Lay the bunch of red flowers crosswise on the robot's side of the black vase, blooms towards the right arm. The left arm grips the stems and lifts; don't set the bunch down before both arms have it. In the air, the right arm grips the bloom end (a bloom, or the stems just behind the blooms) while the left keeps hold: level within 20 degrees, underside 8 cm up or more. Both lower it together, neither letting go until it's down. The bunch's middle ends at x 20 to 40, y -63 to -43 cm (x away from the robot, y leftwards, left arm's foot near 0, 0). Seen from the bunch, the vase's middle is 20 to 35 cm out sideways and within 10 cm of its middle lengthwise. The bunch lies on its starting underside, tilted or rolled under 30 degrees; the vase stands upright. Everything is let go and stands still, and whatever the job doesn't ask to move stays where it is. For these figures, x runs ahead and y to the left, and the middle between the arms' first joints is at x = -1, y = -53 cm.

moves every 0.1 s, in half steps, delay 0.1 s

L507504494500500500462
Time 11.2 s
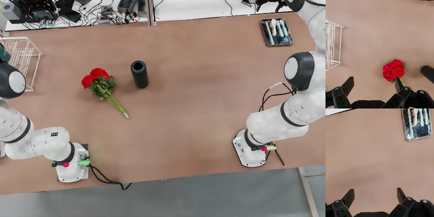C568 R625694457501600500599499489089e623640339 L351689444500600500598500518088e356640328

L513508487500500500462
L539524464500496500462
L562538440500494500477
L590552411502488500492
L605560387504484501500
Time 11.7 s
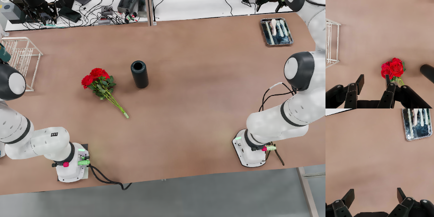C568 R625694457501600500599499489089e623640339 L361695440500600498598500520050e359638321

L610568370504480501500
L608572362505478503500
L604578363505476503500
L599582368506474501500
L596586373506472501500
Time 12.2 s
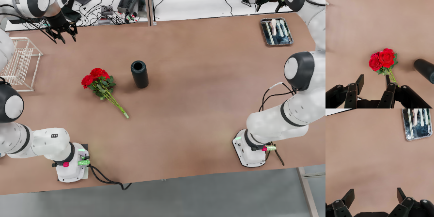C568 R625694457501600500599499489089e623640339 L381708421500600497595501530050e364635305

L593586378506470501500
L592588382506470501500
L591590387506470501500
L587594390506472501500
L584596394506472501500
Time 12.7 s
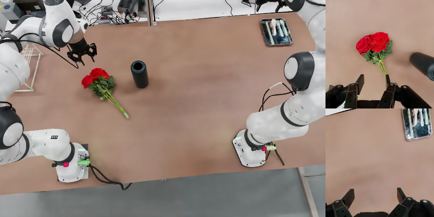C568 R625694457501600500599499489089e623640339 L402726401500600497589502545050e368635291

L581600399506472501500
L578604402506472501500
L572612410506474501500
L569618414508476500500
L559626425506480501500
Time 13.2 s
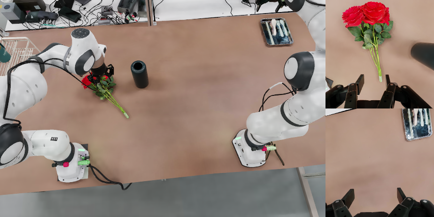C568 R625694457501600500599499489089e623640339 L419747383499600498582502558050e371636286

L554632432506482499500
L544634449503486497500
L539634462500490498500
L528618477497492497500
L519602492497494497500
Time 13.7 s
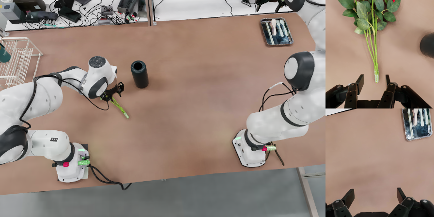C568 R625694457501600500599499489089e623640339 L427773372499600501578500563050e373636293

L511570502
L504548507
L502524508
L500510508
L499500506
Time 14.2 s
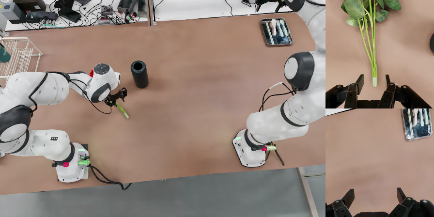C568 R625694457501600500599499489089e623640339 L428781371501600498577501564050e374636304

L500498508
L500498508
L500498508
L499498506
L499498504
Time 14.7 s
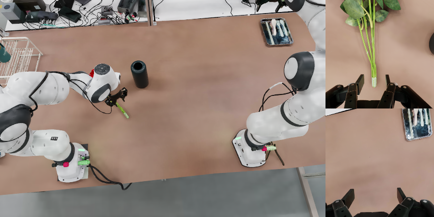C568 R625694457501600500599499489089e623640339 L429780372500600499577500564050e374636304

L497498503
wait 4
L497504497
L497510495
L495532487
L492554481500498500500
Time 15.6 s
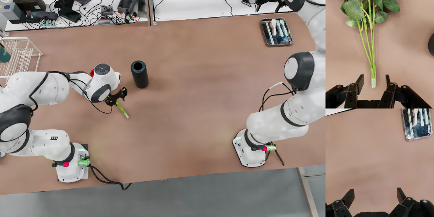C568 R625694457501600500599499489089e623640339 L428781372499600502577500564050e373636307

L493574479498496500500
L499586480495494497500
L506584482493496496500
L511580485490496494500
L509568488490498494500
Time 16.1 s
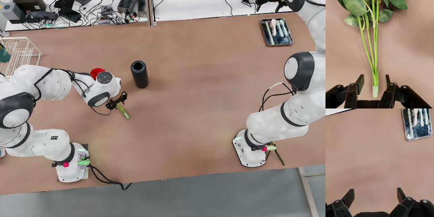C568 R625694457501600500599499489089e623640339 L426793370498600504576499565050e372638318

L510554491491498496500
L513536495493498496500
L514524497
L512514499
L508510498
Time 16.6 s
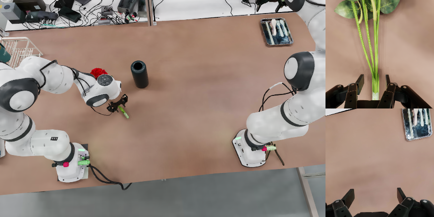C568 R625694457501600500599499489089e623640339 L427798370500600501575499566050e371641327

L508508498
L506508499
L506508499
L506508499
L506508499
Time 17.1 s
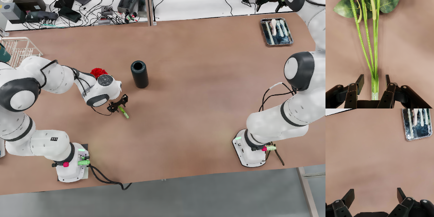C568 R625694457501600500599499489089e623640339 L427798370500600501575500566050e371641328

L504506499
L502504500
hold
hold
hold
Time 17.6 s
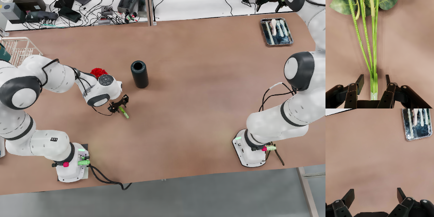C568 R625694457501600500599499489089e623640339 L428799369500600500575500566050e372642329

hold
hold
L498498500500500502460
L498498500500500502460
L498498500500500502460
L498498500500500502466
